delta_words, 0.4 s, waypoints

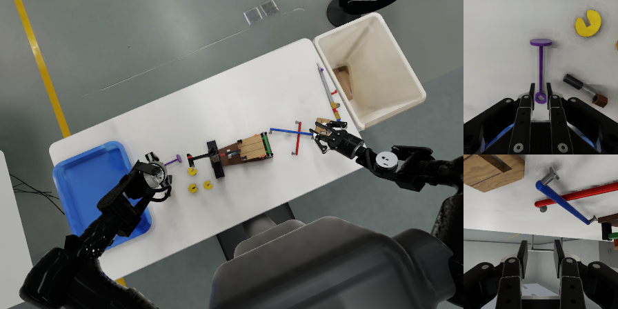R 314 848 203, -62 54 57, -67 3 -74, 32. L -261 863 57, -12 97 21, 42 24 -87, 19. Camera 926, 0 99 12, 100 0 0

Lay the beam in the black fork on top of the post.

R right 69 down 13 away 27 tipaway 1 cw 16 tipleft 1 open 1 L right 0 open 1
